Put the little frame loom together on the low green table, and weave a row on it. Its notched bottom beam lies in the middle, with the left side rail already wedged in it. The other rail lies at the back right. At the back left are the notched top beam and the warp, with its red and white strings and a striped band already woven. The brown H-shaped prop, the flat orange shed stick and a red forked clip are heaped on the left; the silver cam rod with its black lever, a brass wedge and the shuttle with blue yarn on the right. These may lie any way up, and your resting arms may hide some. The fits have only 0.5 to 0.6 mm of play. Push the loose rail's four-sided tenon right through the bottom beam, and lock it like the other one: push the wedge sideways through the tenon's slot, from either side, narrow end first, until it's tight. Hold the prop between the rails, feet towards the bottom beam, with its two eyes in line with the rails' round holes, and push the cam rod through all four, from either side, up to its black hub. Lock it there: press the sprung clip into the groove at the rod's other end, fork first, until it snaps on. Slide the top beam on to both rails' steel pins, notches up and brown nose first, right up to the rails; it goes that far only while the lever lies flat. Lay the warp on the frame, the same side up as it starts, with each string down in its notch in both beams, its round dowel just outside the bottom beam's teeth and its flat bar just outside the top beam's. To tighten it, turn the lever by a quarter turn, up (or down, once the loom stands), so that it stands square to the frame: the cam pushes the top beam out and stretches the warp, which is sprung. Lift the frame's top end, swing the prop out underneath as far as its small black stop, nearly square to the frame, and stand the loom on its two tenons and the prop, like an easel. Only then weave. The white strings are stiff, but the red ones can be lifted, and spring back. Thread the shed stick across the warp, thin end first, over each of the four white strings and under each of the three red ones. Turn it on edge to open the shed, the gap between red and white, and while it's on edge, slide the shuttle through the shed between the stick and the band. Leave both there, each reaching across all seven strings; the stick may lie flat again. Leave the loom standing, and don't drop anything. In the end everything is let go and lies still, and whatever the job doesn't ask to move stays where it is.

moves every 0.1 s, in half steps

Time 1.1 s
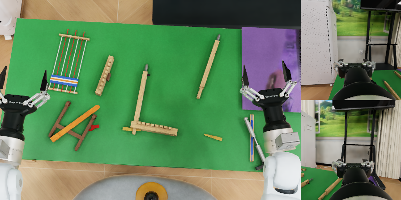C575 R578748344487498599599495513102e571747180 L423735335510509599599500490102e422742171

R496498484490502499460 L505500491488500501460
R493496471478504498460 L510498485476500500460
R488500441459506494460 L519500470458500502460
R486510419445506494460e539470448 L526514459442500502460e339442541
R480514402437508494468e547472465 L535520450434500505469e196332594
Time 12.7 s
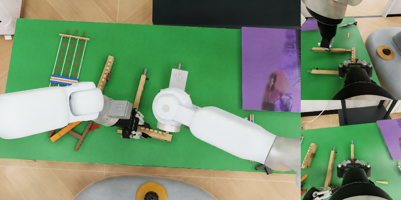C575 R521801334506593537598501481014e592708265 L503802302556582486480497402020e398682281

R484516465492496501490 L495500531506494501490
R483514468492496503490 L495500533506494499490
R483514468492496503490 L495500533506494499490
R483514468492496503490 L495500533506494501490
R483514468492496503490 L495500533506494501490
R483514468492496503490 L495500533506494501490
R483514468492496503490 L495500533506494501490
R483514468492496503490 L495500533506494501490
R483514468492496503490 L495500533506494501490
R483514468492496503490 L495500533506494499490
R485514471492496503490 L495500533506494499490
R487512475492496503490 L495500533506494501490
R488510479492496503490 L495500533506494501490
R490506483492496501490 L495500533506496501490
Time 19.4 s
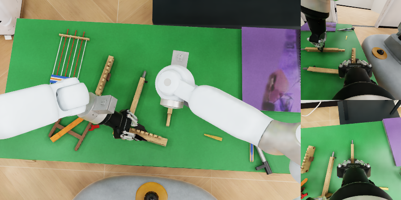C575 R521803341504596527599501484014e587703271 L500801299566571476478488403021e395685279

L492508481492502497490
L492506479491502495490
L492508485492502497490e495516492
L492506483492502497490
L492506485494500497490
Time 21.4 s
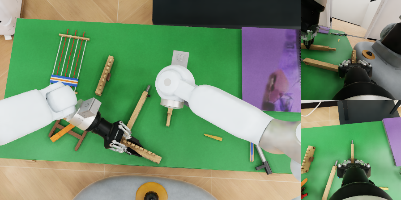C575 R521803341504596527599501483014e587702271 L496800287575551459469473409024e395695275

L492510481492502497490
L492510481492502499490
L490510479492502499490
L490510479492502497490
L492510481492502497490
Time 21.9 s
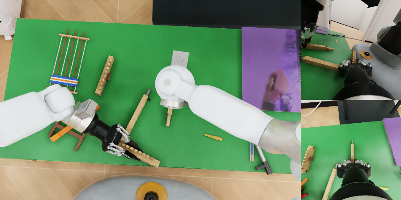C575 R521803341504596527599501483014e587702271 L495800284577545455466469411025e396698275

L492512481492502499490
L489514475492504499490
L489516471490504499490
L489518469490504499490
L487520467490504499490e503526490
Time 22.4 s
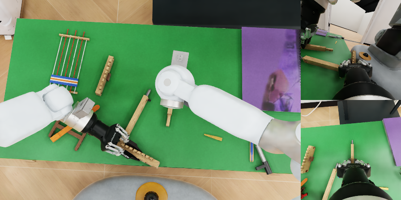C575 R521803341504596527599501483014e587702271 L495798283579538453463468413025e397700274

L486522461488504499490e503526488
L486524459488504501490
L483526455488506503490
L481528452488506503490
L481530450486506501490
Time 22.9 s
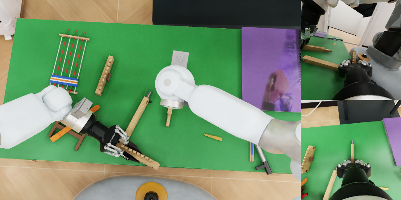C575 R521803341504596527599501483014e587702271 L495797282581533451461467414025e397703273

L481532450486506501490
L479534448486506503490
L478536444486508505490
L476540442484508506490
L476540440484508504490
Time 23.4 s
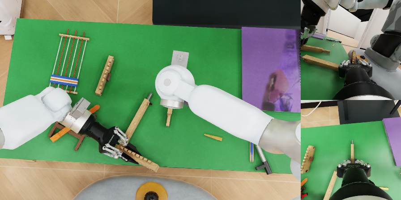C575 R521803341504596527599501483014e587702271 L494795280582525448458465417025e399706273

L475544438484508504490
L475546438486508505490
L500500500500500500490
L500500500500500500490
L498514500
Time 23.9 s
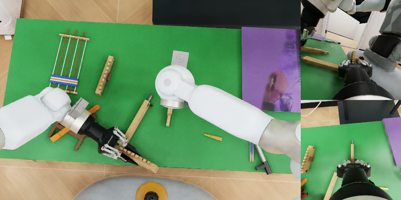C575 R521803341504596527599501483014e587702271 L494794280582522447456465417025e399707272

L500512500
L500508500
L500506500
L500506500
L503504512501494506490
L508502523501490510490
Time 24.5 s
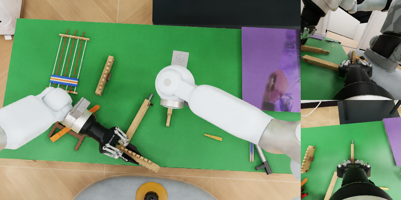C575 R521803341504596527599501483014e587702271 L495795281582524448458464417025e400707273

L509502533503488512490
L510502539505486512490
L512504539505484512490
L512504539505484512490
L514506537505484514490
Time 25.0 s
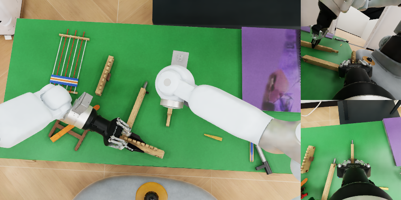C575 R521803341504596527599501483014e587702271 L498796290585533460472464411025e397703273

L514508539505484514490
L516508537505484512490
L516510537505484512490
L512510535503486512490
L509510533503488510490
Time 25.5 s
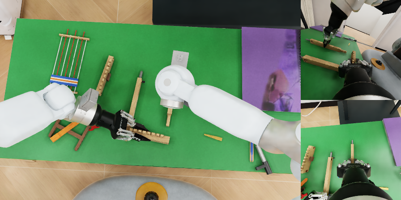C575 R521803341504596527599501483014e587702271 L502799300586545475491466407025e395699273

L505510530503492508490e500506498
L504508524e506512499
L502506522
L500508518
L499508512
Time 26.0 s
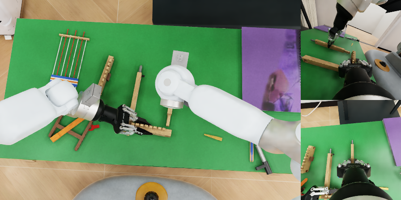C575 R521803341504596527599501483014e587702271 L504800305585547477493466406025e396701274

L497510510
L497508506
L494508505
L494508505
L494508505
L494508505
L494508505
L494508505
L494508505
L494508505
L494508505
L494508505
L494508505
L494508505
L494508505500498502514
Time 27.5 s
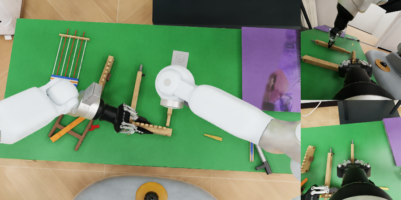C575 R521803341504596527599501483014e587702271 L504800305585546477493466406025e397701274

L494508505500498502511
L494508505500498502510
L494512503
L494512503
L494512503
L494512503
L492512503
L492512503
L496506502509502511500
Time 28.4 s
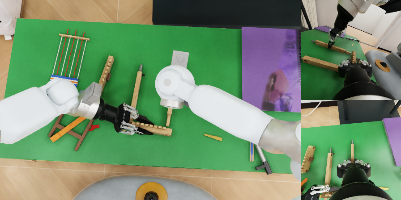C575 R521803341504596527599501483014e587702271 L504800305585547477493467406033e397700274

L500502500516506520500
L500498498525512530500
L504490496534516533500
L508490495534518533500
L507494489531518531500
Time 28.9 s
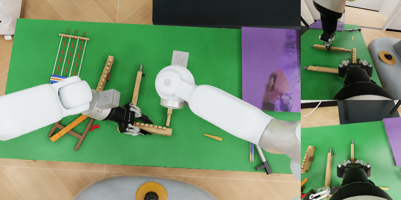C575 R521803341503596527599501483014e587702271 L503802306565574485489490401035e395689278

L503500494522514522500
L503500494514510515500e505492506
L496506502511506511500e502498502
L502498502509504505500
hold
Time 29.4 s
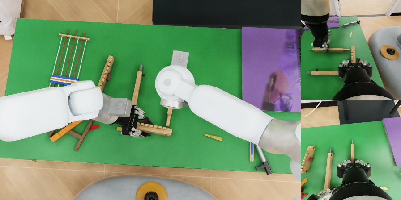C575 R521803341503596527599501483014e587702271 L502803306556582490483499401035e396686279

hold
hold
hold
L504492502
L504484502
L504486502
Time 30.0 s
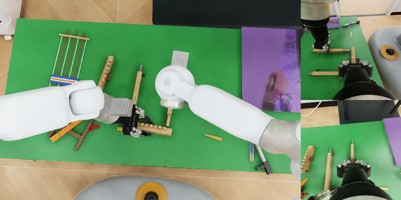C575 R521803341503596527599501483014e587702271 L503801306555583490483500402035e396685280

L502492502
hold
hold
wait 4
L498502500500500500464
L496504500500500498464
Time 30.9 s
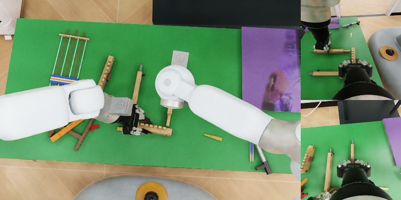C575 R521803341503596527599501483014e587702271 L503801306556582490483500401022e396685279

L498504500500500498475
L496504500500500500480
R502500498 L498506500500500502480
R503500494 L498506500500500502480
R505502493 L498504500
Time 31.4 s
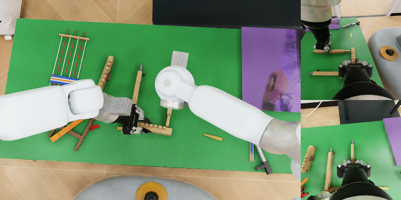C575 R520803340503596527599501484014e588702271 L503801306556582490483500401020e396685279

R507502493 L498504500
R506504495 L498504500
R506504495 L498504500
R506504497
R504502498
R504502498
R504502498
R504502498
hold
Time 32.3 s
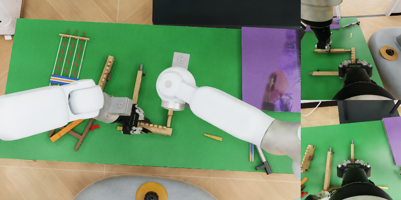C575 R521803340503596527599501484014e588702271 L503801306556582490483500402020e396685279

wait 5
R502500496
R501502494
R499502490
R499500488
R497500486
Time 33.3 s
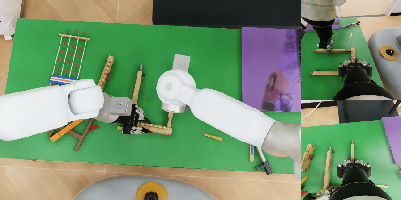C575 R521803338504596527599501483014e589702270 L503801306556582490483500402020e396685279

R496502484
R497504486
R497504488 L496502500
R495504488 L496502500
R495504488 L496502502
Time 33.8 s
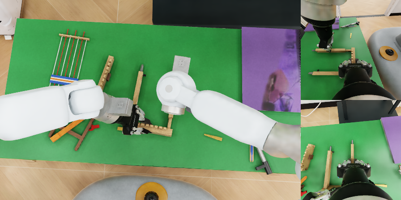C575 R522803338504596528599501483014e590702270 L503801305556582489482499402020e396685279

R495504490 L496502502
R495504492 L496502502
R495504492 L496502504
R495504492 L496502504
R495504492 L496502504
R495504492 L496502504
R495504492 L496502504
R495504492 L496502504
R495504492 L496502504
R495504492 L496502504
R496504498 L496502504
R496504502 L496502504
R496502504 L496502504
R499500506 L496502504
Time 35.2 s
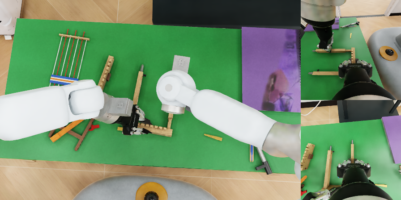C575 R521803337504596527599501483014e589702270 L503801305556582489482499402020e396685279

R498500504 L496502504
R498500502 L496502504
R498500498 L496502504
R495500494 L496502504
R497500492 L496502504
R497500492 L496502504
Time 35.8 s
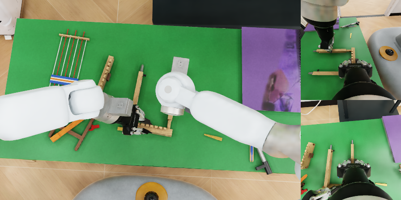C575 R521803336504596526599501484014e590702270 L503801305556582489482499402020e396685279

R498500496 L496502504
L496502504
L496502504
L496502504
L496502504
L496502504
L496502504
L496502504
L496502504
L496502504
L496502504
L496502504
L496502504
R501500492500504498490 L496502504
R502502484498504498490 L496502504
R498502476 L496502504
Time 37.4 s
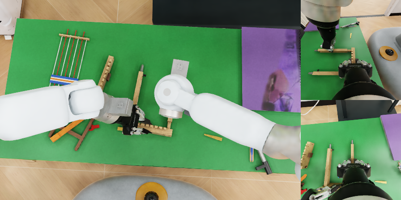C575 R521803334505596526598500482014e590703270 L503801305556582489482499402020e396685279

R496500476 L496502504
R496502478 L496502504
R497502486 L496502504
R499500486 L496502504
R496500482 L496502504
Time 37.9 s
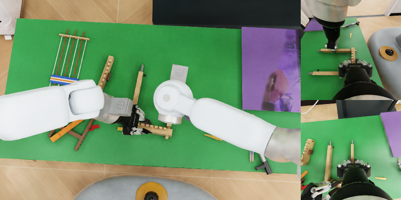C575 R521803330505596526598500482014e591703269 L503801305556582489482499402020e396685279

R496500482 L496502504
R499500488e503488506 L496502504
R499500494e503486506 L496502504
L496502504
L496502504
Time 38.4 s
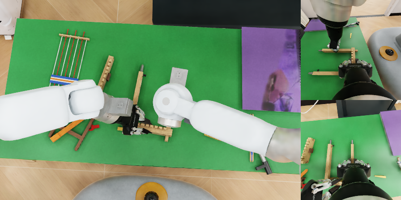C575 R520803328505596526598500481014e592702269 L503801305556582489482499402020e396685279

L496502504
L496502504
L496502504
L496502504
L496502504
L496502504
L496502504
L496502504
L496502504
L496502504
R490502499 L486502505
R482500502 L479502506
R482500502 L481502506
R490500501 L487502507
R494500501 L491502507
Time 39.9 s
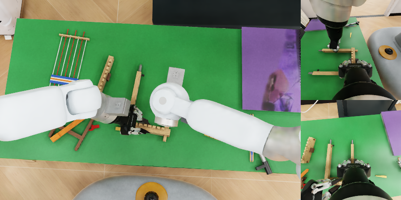C575 R519803328505597526598499482014e590702270 L502801305556582489482499402020e395685279

R494500501 L491502507
R494500503 L491502507
R494500503 L491502507
R496500500 L492502505
L494502505
L496502504
L496502504
L496502504
L496502504
L496502504
L496502504
L496502504
L496502504
L496502504
R498500500500500500514 L496502504
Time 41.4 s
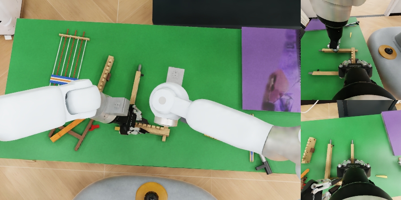C575 R518803329505597526598500482014e590702270 L501801306556582489482499402020e395685279

R498500500500500500511 L496502504
R500500500500500500509 L496502504
hold
R504502502
R502502502
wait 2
R504502502
R504486498
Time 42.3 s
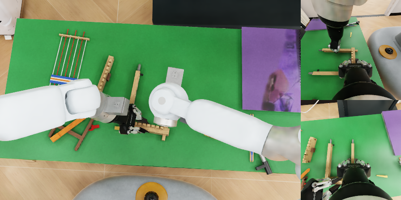C575 R517803328505597525598500482022e590701270 L501801306556582490482499402020e395684279

R503470494
R517450488500490500500
R529436489502478500500
R552448479500456500500
R569464469500440500500
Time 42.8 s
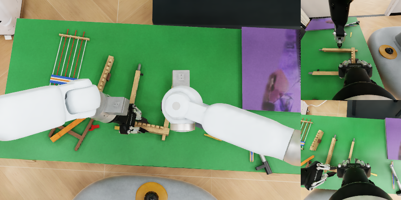C575 R521794322499597524600501501024e599696267 L501801306556582490482500402020e395684279

R584480461500434498500
R582486455498430496500e579424450
R582492453498428496500e552368480
R586492459500428496500
R598492460501426492500
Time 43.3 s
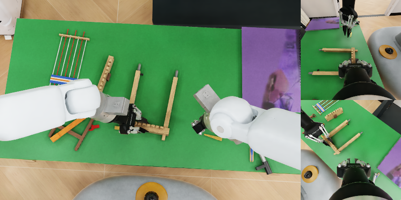C575 R539793308484597515574502568024e616671258 L501801306556582490482500402020e395684279

R598496458499430490500e520402478
R582504459499436492500e507420489
R573508466501440494500
R556510474502458496500
R543506486500474498500
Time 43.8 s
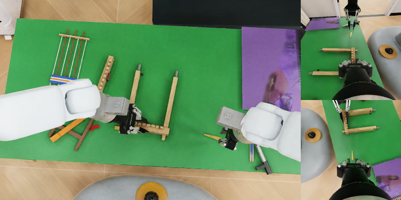C575 R555796297482598505531501595024e618656255 L501801306556582490482500402020e395684279

R522500498502488498500e489474507
R511496509e489480509
R501494512
R499494510
R499494512
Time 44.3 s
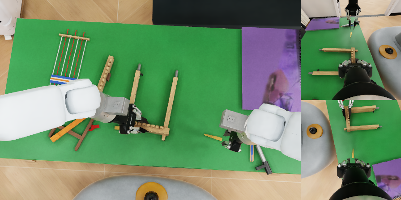C575 R557797296483599504528501596024e616654256 L501801306556582490482500402020e395684279

R499494512
R499496508
R501498506
R500498504
hold
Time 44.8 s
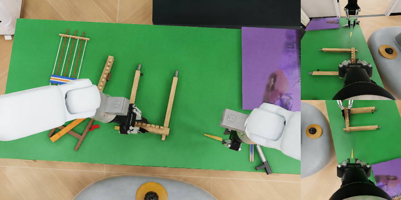C575 R557796297483598505528500596024e616653256 L501801306556582490482500402020e395684279

hold
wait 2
R498510502
R496522502
R494532501498498502500
R494534497e479510526
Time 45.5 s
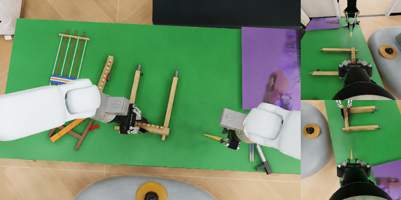C575 R556800299482598505528500596024e615655258 L501801306556582490482500402020e395684279

R498528498e477504527
R502522496
R502516496
R499512494
R499508494
